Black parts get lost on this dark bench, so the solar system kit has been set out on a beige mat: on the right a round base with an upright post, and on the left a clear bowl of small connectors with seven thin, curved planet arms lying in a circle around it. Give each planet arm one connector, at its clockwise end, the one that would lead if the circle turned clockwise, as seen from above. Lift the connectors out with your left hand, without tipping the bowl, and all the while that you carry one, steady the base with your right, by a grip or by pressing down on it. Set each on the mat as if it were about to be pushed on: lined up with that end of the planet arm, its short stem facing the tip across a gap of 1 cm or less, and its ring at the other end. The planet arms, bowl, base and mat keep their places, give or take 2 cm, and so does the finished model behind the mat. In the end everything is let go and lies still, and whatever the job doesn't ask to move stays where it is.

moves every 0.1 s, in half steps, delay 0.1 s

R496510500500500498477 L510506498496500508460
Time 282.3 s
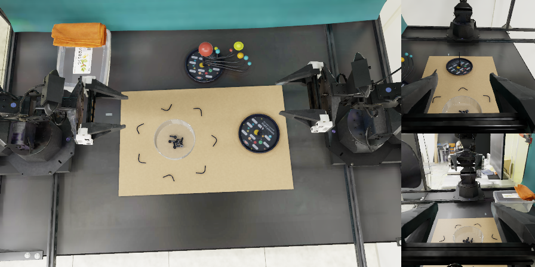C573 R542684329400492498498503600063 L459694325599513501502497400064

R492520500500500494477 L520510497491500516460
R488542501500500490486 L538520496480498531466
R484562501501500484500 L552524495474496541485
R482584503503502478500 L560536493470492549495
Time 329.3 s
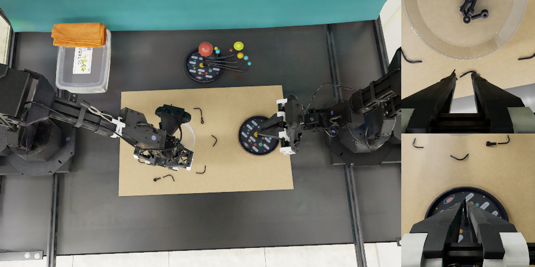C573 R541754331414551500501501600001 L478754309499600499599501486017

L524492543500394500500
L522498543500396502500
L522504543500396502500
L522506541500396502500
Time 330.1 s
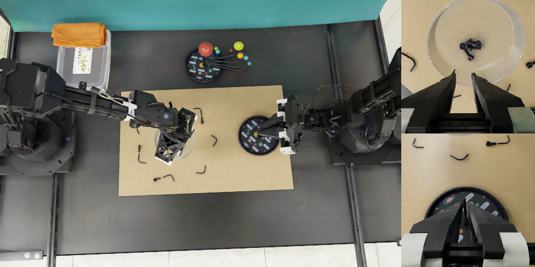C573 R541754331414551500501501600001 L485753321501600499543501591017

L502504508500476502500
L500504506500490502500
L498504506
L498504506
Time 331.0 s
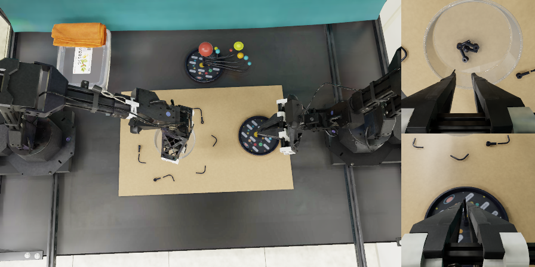C573 R541754331414551500501501600001 L486753322500600499529501596017

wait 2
L500512500
L500524500
L500536500500502500500
L498544500
L492538500
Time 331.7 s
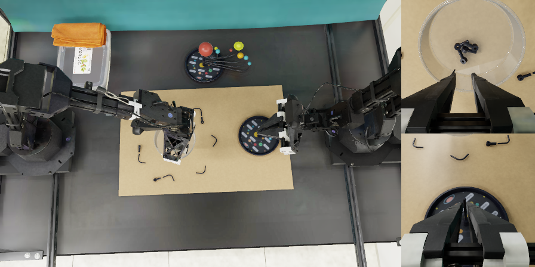C573 R541754331414551500501501600001 L487757322501600499528501596017

L490530502
L490518502
L490512500
L488508499
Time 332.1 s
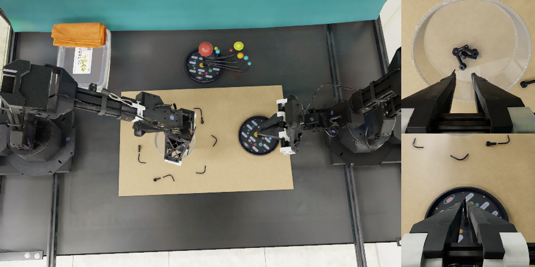C573 R541754331414551500501501600001 L487761322501600499528501596017

L488508499
L490506500
L490506500
L492504500
L496502500
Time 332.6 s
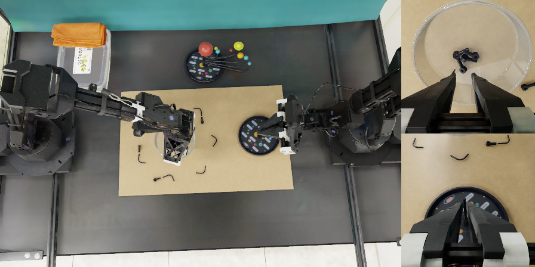C573 R541754331414551500501501600001 L486761323500600499529501596017

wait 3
L498504500
L498508500
L498512500
L498514500
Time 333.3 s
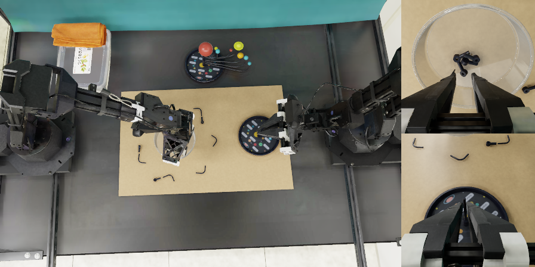C573 R541754331414551500501501600001 L486762323501600499529501596017

L500512500
L500508500
L500506500
L500504500
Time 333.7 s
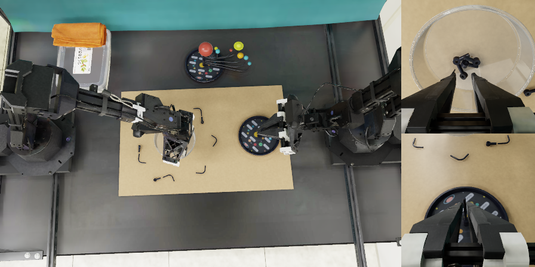C573 R541754331414551500501501600001 L486763323501600499529501596017

L500504500
hold
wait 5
L500500500500502500494
L500500500500502500494
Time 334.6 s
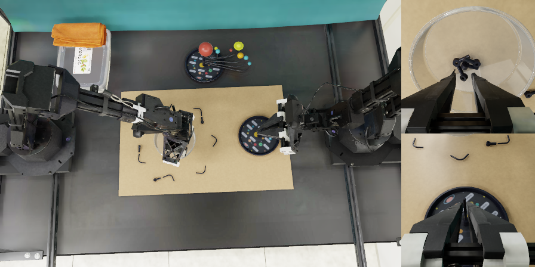C573 R541754331414551500501501600001 L486764323500600499529501596017

L500500500500500500491
L500500500500500500492
L500500500500500500494
L500500500500500500495
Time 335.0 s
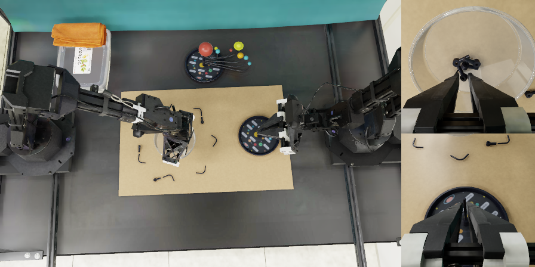C573 R541754331414551500501501600001 L486764323500600499530501595009

L500500500500500500495
L500492500500500500504
L500484500
L500472500
L502464500
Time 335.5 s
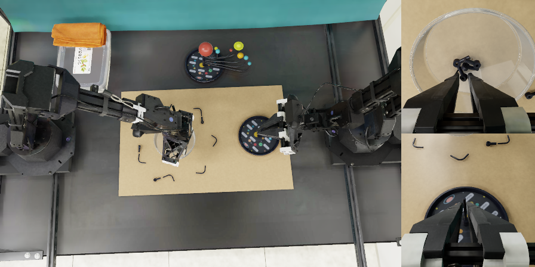C573 R541754331414551500501501600001 L485764323499600499530501595009

L493440514500496496500
L483422525500490494500
L454428548500482494500
L429448563500476498500
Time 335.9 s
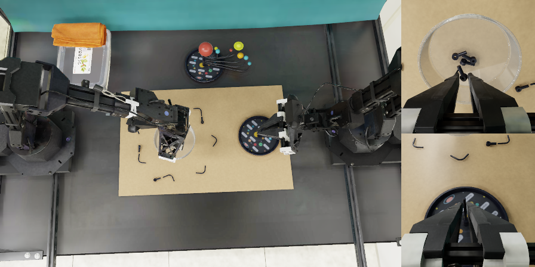C573 R541754331414551500501501600001 L481755326499600499526501597009

L418476572500472498500
L416498574500472498500
L427528562500472498500
L437550553500474498500
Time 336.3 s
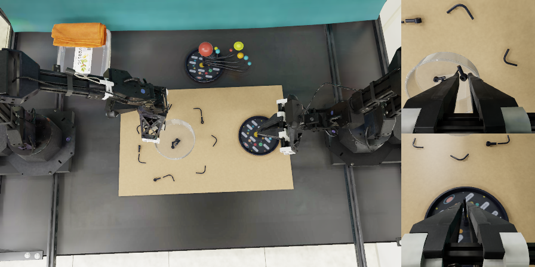C573 R541754331414551500501501600001 L469753338499600499512501599009

L460554530500478498500
L477546515500482500500
L492534504500490500500
L494526500
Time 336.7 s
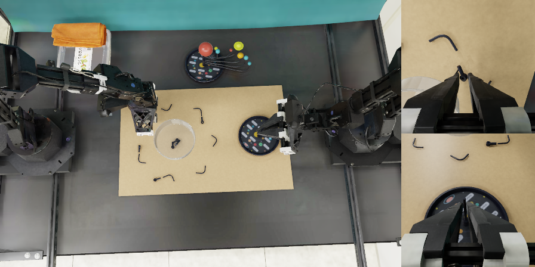C573 R541754331414551500501501600001 L463761343501600499499501600009

L490522498
L488518495
L488514495
L492508498
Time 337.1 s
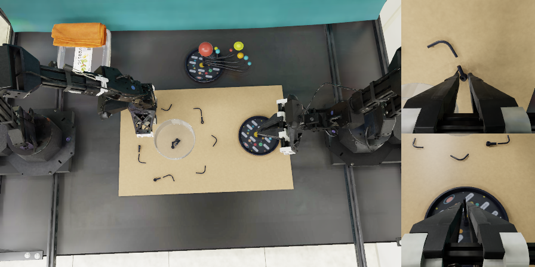C573 R541754331414551500501501600001 L462764343502600499499501600009

L494506498
L494508498
L494506498
L496506498
L496504498
L498502498
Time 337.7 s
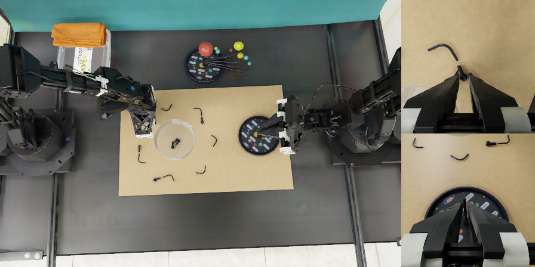C573 R541754331414551500501501600001 L461764343501600499498501600009

hold
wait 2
L500500500500500500514
L500500500500500500510
L500500500500500500506
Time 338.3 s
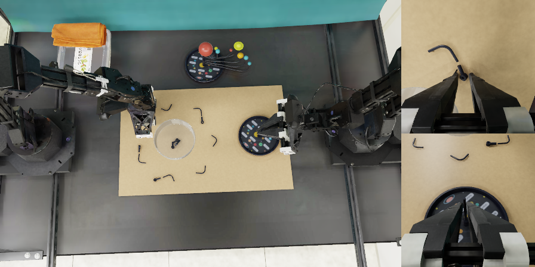C573 R541754331414551500501501600001 L461765343501600499498501600015

hold
hold
hold
L500492500
L500486500
